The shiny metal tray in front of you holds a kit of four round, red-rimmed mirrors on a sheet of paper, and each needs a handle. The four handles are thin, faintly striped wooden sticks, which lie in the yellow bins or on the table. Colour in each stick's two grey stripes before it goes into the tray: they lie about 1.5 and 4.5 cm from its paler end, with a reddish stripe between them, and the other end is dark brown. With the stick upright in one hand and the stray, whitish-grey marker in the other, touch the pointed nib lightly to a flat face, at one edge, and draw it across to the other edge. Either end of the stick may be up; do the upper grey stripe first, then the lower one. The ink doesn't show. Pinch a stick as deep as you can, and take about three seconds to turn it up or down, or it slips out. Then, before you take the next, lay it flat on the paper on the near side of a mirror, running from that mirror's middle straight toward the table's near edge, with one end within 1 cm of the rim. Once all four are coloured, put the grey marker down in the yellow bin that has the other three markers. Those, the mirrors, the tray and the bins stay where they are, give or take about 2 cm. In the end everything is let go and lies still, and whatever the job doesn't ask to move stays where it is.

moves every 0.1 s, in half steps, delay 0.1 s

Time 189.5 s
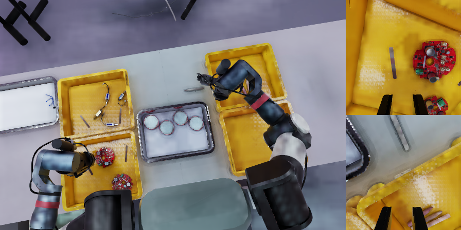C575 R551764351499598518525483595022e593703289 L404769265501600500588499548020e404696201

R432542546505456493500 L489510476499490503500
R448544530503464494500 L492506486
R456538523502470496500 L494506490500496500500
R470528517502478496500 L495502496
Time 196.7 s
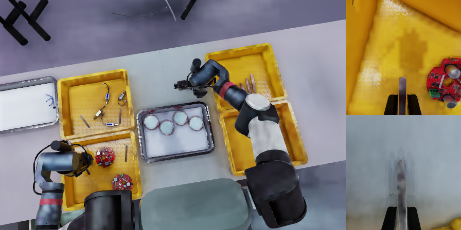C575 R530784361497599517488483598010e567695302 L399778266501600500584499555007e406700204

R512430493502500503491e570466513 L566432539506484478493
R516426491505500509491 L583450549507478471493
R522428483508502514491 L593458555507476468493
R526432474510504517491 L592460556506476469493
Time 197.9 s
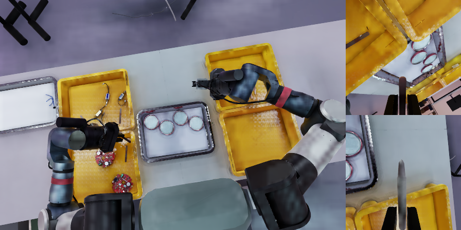C575 R539743347467588534502464593010e613678290 L449751294558580515533460586007e411710221

R460474470509502520491 L575470547492482465493
R453488478509502516491 L575470547493484463493
R450498480506502515491 L571472547491486464493
R453498483505500513491 L570472546491486464493
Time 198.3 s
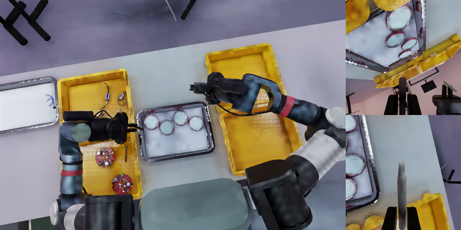C575 R533738343458581540508459591010e616680286 L461746303572566519513459590007e416714227

R460500486504500511491 L565470546490486462493
R463498487503500510491 L563474542487488461493
R470500487501500506491 L557474544487490464493
R475500489500500504491 L556474542487490464493
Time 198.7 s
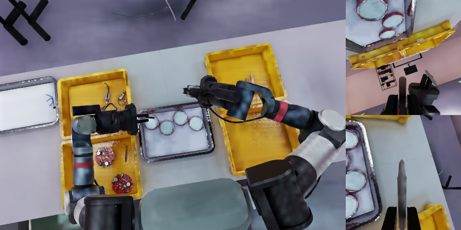C575 R523737340451576543513457589010e613686285 L476741313586545523492468594007e425719234

R480502489 L550476540486490462493
R480502489 L548478540485492460493
R480500489 L542478538486494462493
R477498488 L538476538486494462493
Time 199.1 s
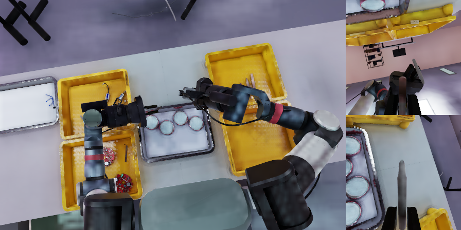C575 R519738338450575543514457589010e611689285 L486737321594523525479483596007e433722241

R478498489 L529480534487496466493
R478500489 L524484530490498471493
R483498491 L516488521493500479493
R486498492 L512488514494500485493
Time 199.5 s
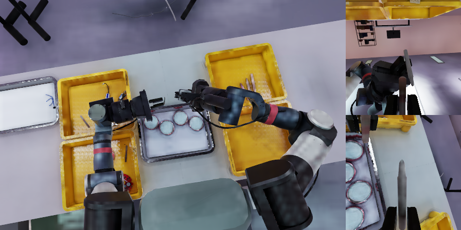C575 R515738336450575543514457589010e608692286 L491734327597504526474497597007e438722247

R491498496e492512498 L507492508498500492493e493496508
R496500498e495510496 L504494502e488496502
hold
hold
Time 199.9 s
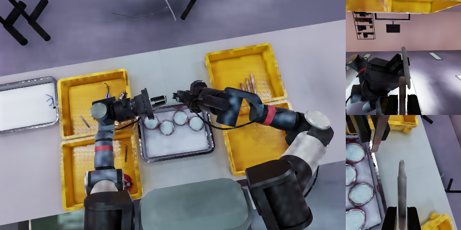C575 R514738335450575543513457589010e607693286 L492733328597500526474500597007e438721249

hold
hold
R494500497
R488500495
R481502490
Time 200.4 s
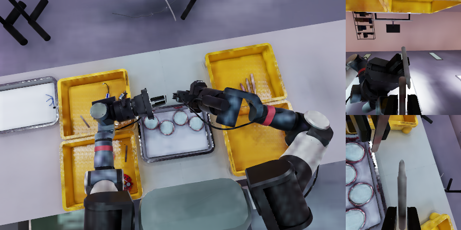C575 R513738335450575544513457589010e606694286 L492733328597500526474500597007e438721249

R478502489
R478502489
R481502490
R486502492
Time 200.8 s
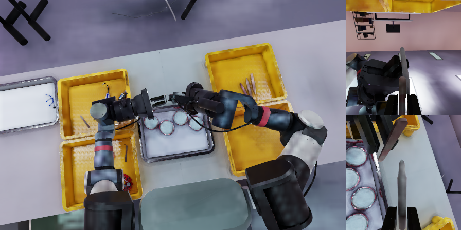C575 R510738333450575544513457589010e604696287 L492733328597500526474500597007e438721249

R490502494
R494500497
hold
hold
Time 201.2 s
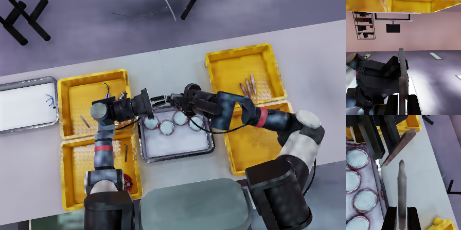C575 R508739332450575543513457589010e602697287 L492733328597500526474500597007e438721249

hold
R496500498
R495498496
R494498494
R494498494
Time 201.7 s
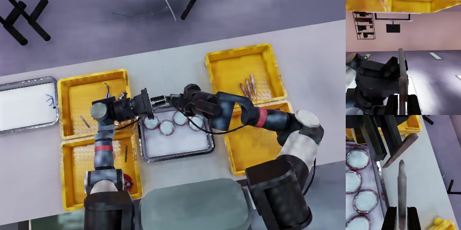C575 R508738332450575543513457589010e602697288 L492732328597500526474500597007e438721249

R495498496
R495498498
R497500499
R496500498
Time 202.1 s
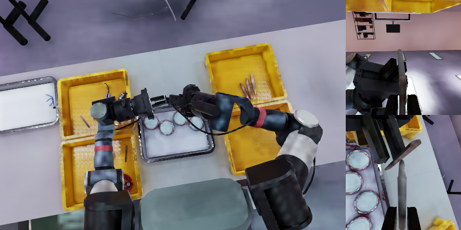C575 R507738331450575543513457589010e601698288 L492732328597500526474500597007e438721249

R496500498
R496500498
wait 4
R499500498
R500500496
R502500495
R502500492
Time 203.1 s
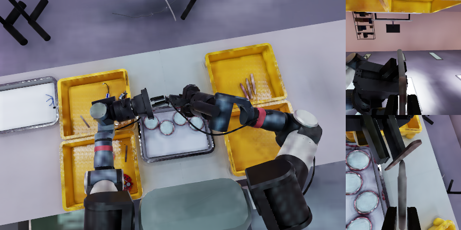C575 R507738331450575544514457589010e601698288 L492732328597500526474500597007e438721249

R502500492
R502500492
R502500495
R502500495
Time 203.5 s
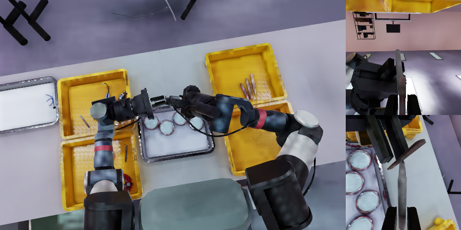C575 R507738330450575544514457589010e601698287 L492732328597500526474500597007e438721249

hold
hold
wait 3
R502502496
R503502494
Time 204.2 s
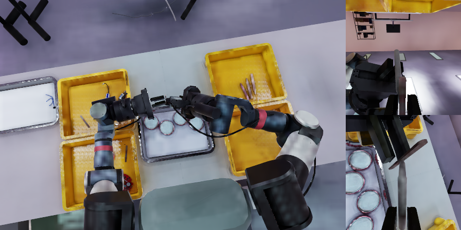C575 R507738330450575544513457589010e602698287 L492732328597500526474500597007e438721249

R502500495
R506500499
R513502502
R515508510
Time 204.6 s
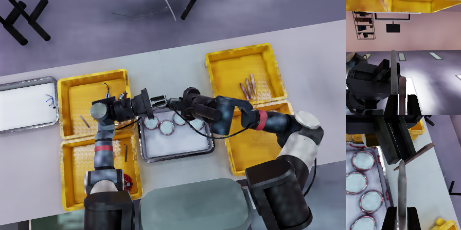C575 R507738328449575543513457590010e602698287 L492732328597500526474500597007e438721249

R514514517
R512522521
R508528523
R502528520
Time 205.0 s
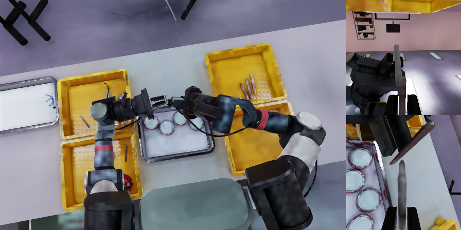C575 R509740330449575543513457589010e603698286 L492732328597500526474500597007e438721249

R499526514
R498518508
R498514504
R499508503
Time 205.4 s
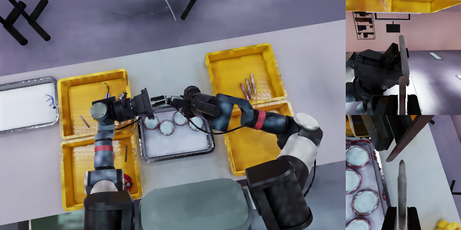C575 R508745332449575543513457590010e602700285 L492732328597500526474500597007e438721249

R504504502
R505502504
R505500504
R505500504
R505500504
R505500504
R505500504
R502502503
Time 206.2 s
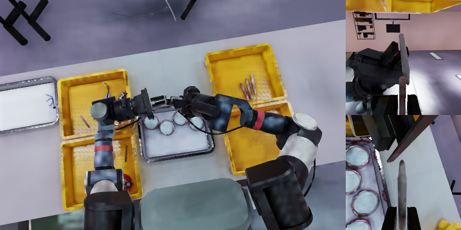C575 R508746332449575543513457589010e602700285 L492732328597500526474500597007e438721249

hold
hold
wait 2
R497500495
R496500493
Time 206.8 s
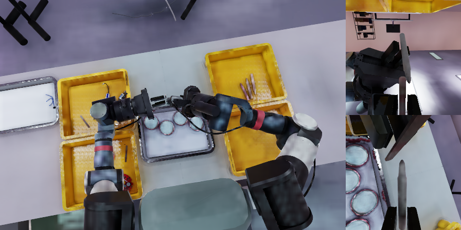C575 R508746333450575544513457589010e602700285 L492732328597500526474500597007e438721249

R495502491
R495502491
R495502491
R494500494
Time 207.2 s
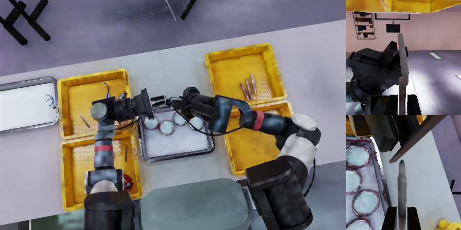C575 R507746332450575544513457589010e601701285 L492732328597500526474500597007e438721249

R496502498
R496500498
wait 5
R500500496
R502500495
R501500493
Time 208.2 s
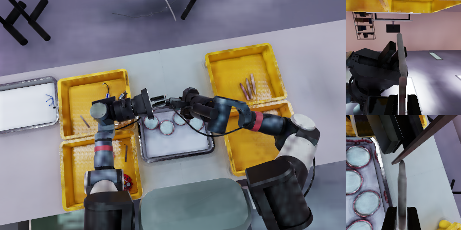C575 R507746331450575544514457589010e601701285 L492733328597500526474500597007e438721249

R501500493
R501500493
R502500495
R502502495
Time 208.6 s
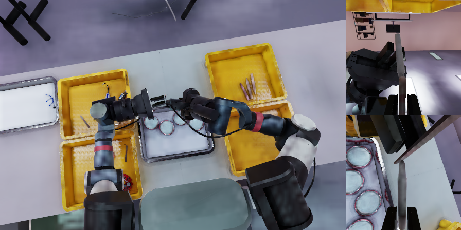C575 R507746330450575544514457589010e601701284 L492733328597500526474500597007e438721249

R500502496
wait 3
R502500495
R502500495
R502500495
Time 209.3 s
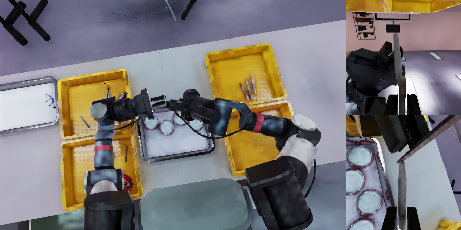C575 R507746330450575544514457589010e601701284 L492733328597500526474500597007e438721249

R502500495
R508502498
R513502502 Le486496499
R529502511 Le484496500
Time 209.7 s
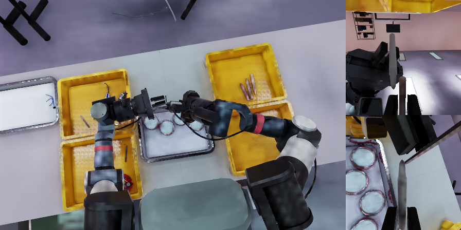C575 R507746328449575543513457590010e603701283 L493732328597499526474500597007e438721249

R543500515 L497504499
R573498523 L505506497506500510493
R594498527 L515508494513500523493
R605494528 L519512489519502533493
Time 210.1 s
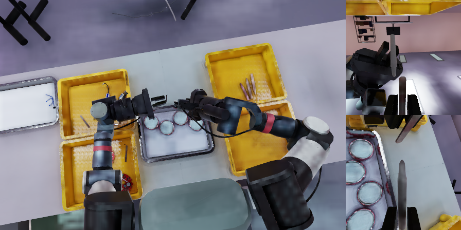C575 R517746330448574542513458590010e610695281 L493733328597504526474495597007e436721248

R602492523 L522516485521506537493
R587490520502502496491 L521518484522508538493
R576492517 L518518483523508537493
R555492512 L513520483523510537493
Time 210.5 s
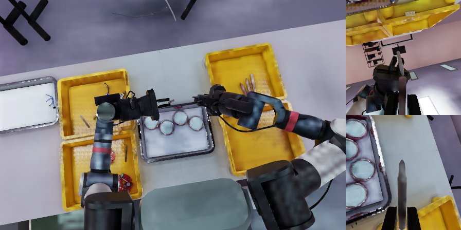C575 R534744333449574543513457589010e622682276 L497736326593526525482474595007e433721246

R543494510 L510522481521512537493
R521496509e507492492 L507524480519514538493
R511500507e502502495 L504524479519518538493
R505500504 L502524478521520537493
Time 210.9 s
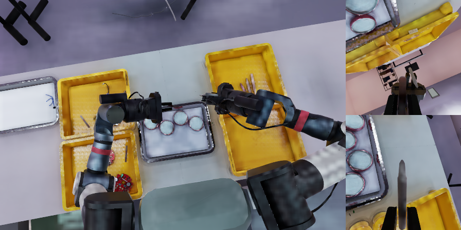C575 R541743335450575543513457589010e625676274 L498741323585547523499457590007e430719246

R505500504 L498528476519520538493
R505500504 L496530472516522537493
R505500504 L494530473515524535493
R504500502 L489534472515526535493
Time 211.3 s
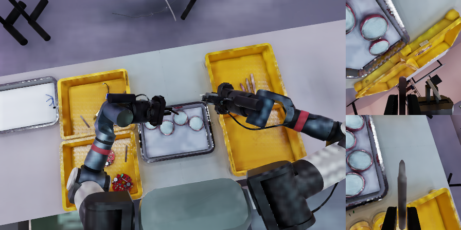C575 R541743335450575543513457589010e625677274 L497746320572566521524448582007e426717248

L488538470513528536493
L484540468511530535493
L482540469508530535493
L478544469506530536493
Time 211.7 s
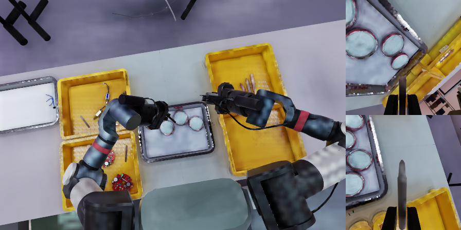C575 R541743335450575544513457589010e625677274 L494753316558579517548450572007e424714251

L477544467508532535493
L472546467505532534493
L471550466503532533493
L469552465500534532493
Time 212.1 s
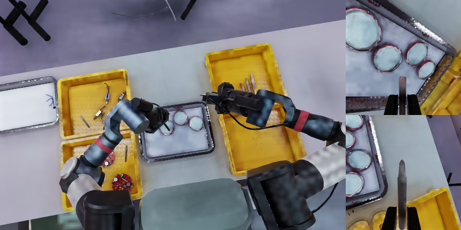C575 R541743335450575544513457589010e625676274 L488762311537592511576463554007e423712255

L466554464498534533493
L464556465496534534493
L466558464495534532493
L470552467494530526493
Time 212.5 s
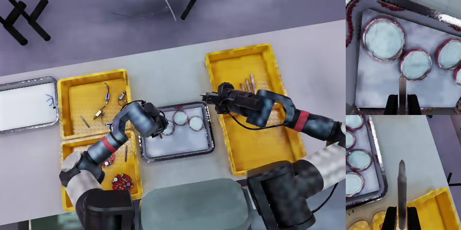C575 R541743335450575544513457589010e625676274 L481772305515599506593483534007e424710258

L473546469492526523493
L479536475494518517493
L486526480494514510493
L491516484494508506493
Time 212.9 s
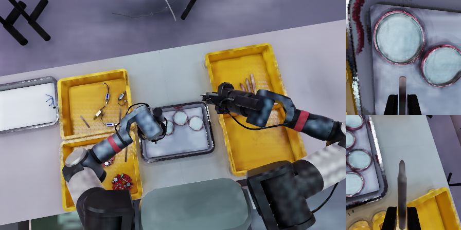C575 R541743335450575544513457589010e625676274 L476780302502600502598498520007e426710260

L496510489
L499506489
L496506489
L496506489
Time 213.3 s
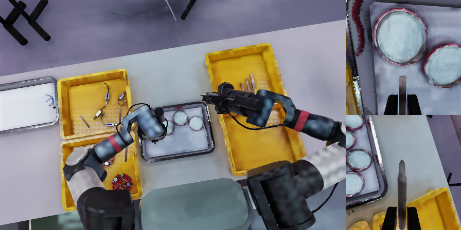C575 R541743335450575544513457589010e625676274 L476780301500600501598500518007e426710260

L497506490
L499504494
L498504497
hold
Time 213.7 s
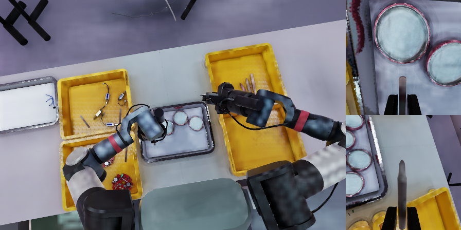C575 R541743335450575544513457589010e625676274 L476781300500600500598500518007e426710260

hold
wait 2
L501512497
L500524496
L501532493
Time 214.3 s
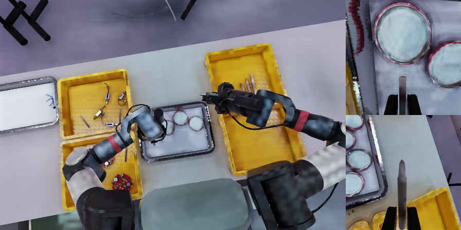C575 R541743335450575544513457589010e625676274 L475782300500600500598500518007e426710260

L502532495
L502528495
L502522496
L502514499
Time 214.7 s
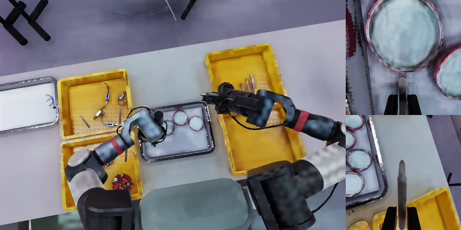C575 R541743335450575544513457589010e625676274 L475788300500600500598500518007e427712259

L502510499
L502506499
L502502496
hold
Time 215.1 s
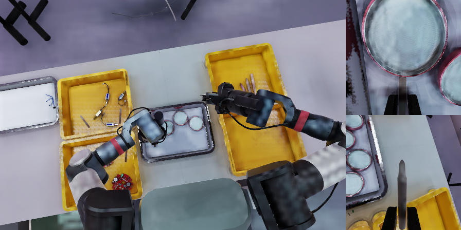C575 R541743335450575544513457589010e625676274 L475790299500600500598500518007e428712259

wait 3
R495514507495498491491 L502500499500502500514
R490528515491496484491 L502500499500502500507
R476540523485494478491
R472550527481494474491
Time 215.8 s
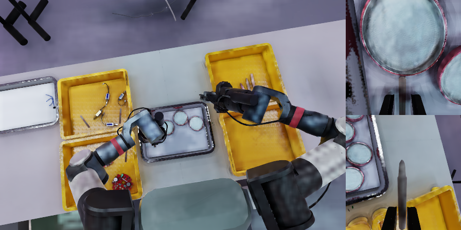C575 R541748337457581539508460591010e621679279 L475790299500600500599500517015e428712259

R465554531480492472491 L500490500500500500505
R465556531479492471491 L498482501502500499506
R465558531478492469491 L496470500501502497500
R465558531478490469491 L493462499
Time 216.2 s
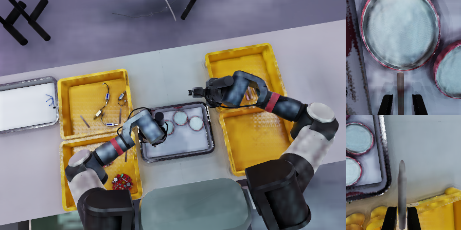C575 R537760343475594524497475597010e605687292 L476787299500600500599500516019e426711258

R467552528478492473491 L484444495500504500500
R469546522480494477491 L476428490502508499500
R476546518486494483491 L459432480503510501500
R478546515488494486491 L446444469501510502500
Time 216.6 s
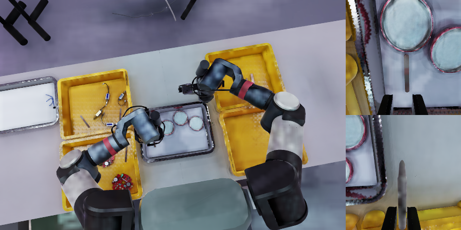C575 R533771349493599509489491599010e584691301 L473776296501600500599499512019e420708257

R485548511491496489491 L430462454500512500500
R485548506494498494491 L422472448500512500500
R489550501 L416490442500510500500
R493548499 L417502443500510500500e431440435
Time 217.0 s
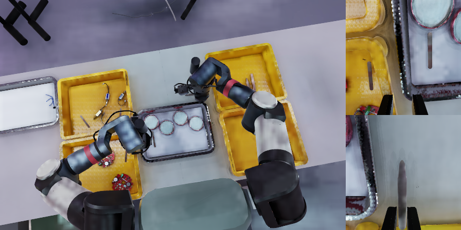C575 R531782351500600503486497599010e569694303 L459768287502600500600498503019e407700249

R493538499 L428510449498508501500e446446445
R495528498 L439512457499506503500
R495518498 L457510469500504500500
R493512499 L468508479
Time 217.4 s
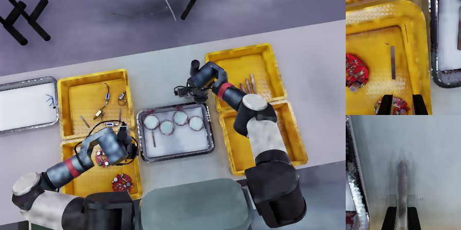C575 R531789351500600503487497599010e563696301 L447770278502600500600498497019e397691239

R493504499 L483502491
R493500499 L494500497
R496498500
hold
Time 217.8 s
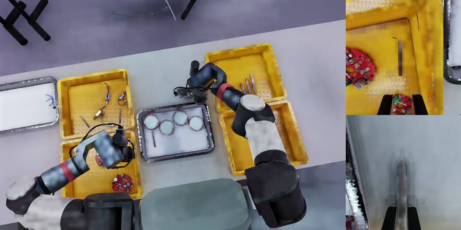C575 R530790351500600503486497599010e562697301 L444771275502600500600498497019e395688236

hold
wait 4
R498502501 L499516510
L497534520
R497504499500500500514 L499554531
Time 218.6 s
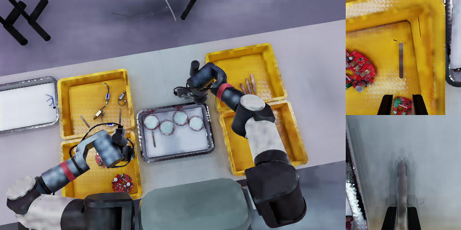C575 R530790351500600503486497599010e562697301 L443773277502600500600498497019e396690237

R497502499500500500505 L502564536501500502500
R499502498 L503562526
R500502500 L503556514
R502504499 L500542504
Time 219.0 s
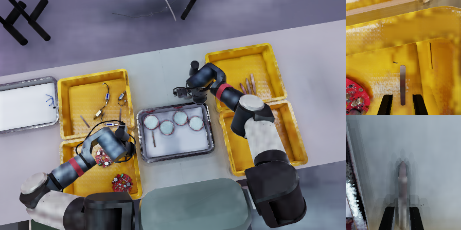C575 R530790351500600503486497599015e561697301 L443785282501600501600499496019e400697239

R500506500 L503530501
R500506500 L503518501
L502512499
L500506500
